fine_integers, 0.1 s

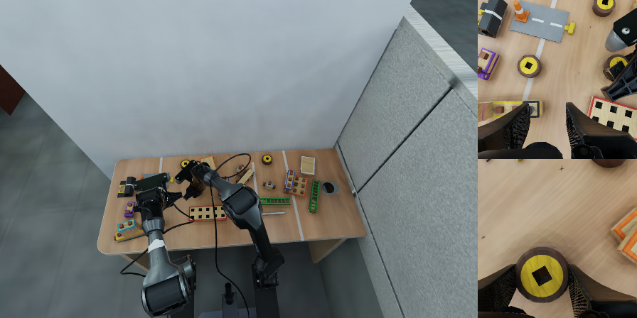R 340 122 30, 17 21 -96, 77 -64 0, 51. L 222 229 166, 37 12 -92, 32 -95 0, 37. Camera -173 -37 1026, 56 -3 -83, -4 -100 0
34003,12227,3032,-27118,-12778,-3723,5113,22151,22861,16593,-29772,-4842,-6061,3729

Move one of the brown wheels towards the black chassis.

33835,12104,2148,-27141,-12632,-3740,1044,22153,22866,16590,-29767,-4861,-6063,3846
